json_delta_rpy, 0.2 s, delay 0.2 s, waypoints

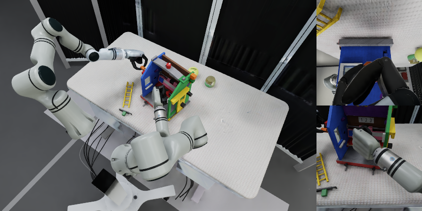R 437 -19 109, 82 -26 -50, 34 94 8, 35, tips -17 94 113, -33 124 135, -29 87 77, -41 86 60, -60 81 54. L 492 201 119, -13 -76 -64, 99 -17 1, 18, tips 16 96 109, 41 111 136, 36 84 80, 48 85 63, 64 81 53. Camera -136 -338 976, 46 31 -83, 57 -82 0

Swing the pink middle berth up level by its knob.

{"right": {"position": {"x": -0.5, "y": -0.1, "z": -0.1}, "rotation": {"roll": 0.0, "pitch": 0.0, "yaw": 0.1}, "grip": 0.41, "thumb": {"thumb_x": 0.1, "thumb_y": 0.2, "thumb_z": -0.3}, "index": {"index_x": 0.0, "index_y": -0.3, "index_z": -0.1}, "middle": {"middle_x": 0.1, "middle_y": 0.0, "middle_z": -0.1}}, "left": {"position": {"x": -1.6, "y": -7.7, "z": 0.6}, "rotation": {"roll": -0.1, "pitch": 0.1, "yaw": -0.1}, "grip": 0.00, "thumb": {"thumb_x": 0.0, "thumb_y": 0.0, "thumb_z": 0.1}, "index": {"index_x": 0.0, "index_y": -0.1, "index_z": 0.0}, "little": {"little_x": 0.0, "little_y": 0.0, "little_z": 0.1}}}
